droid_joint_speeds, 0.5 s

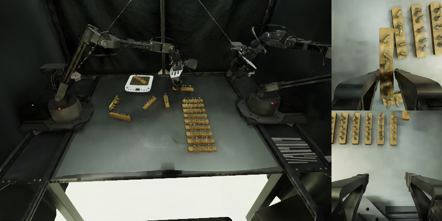R joints -73 -52 60 33 73 -79, 95 -322 161, 1 57 -82, 100 -1 1, 54. L joints 18 38 -24 -9 62 34, 161 -80 69, -6 -29 -95, -99 16 1, 22. Camera -696 24 588, 79 -3 -62, -4 -100 -1

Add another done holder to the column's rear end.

[0.00, 0.00, 0.00, 0.00, 0.00, 0.00, 0.00, -0.05, 0.32, -0.39, 0.09, 0.04, -0.33, 1.00]
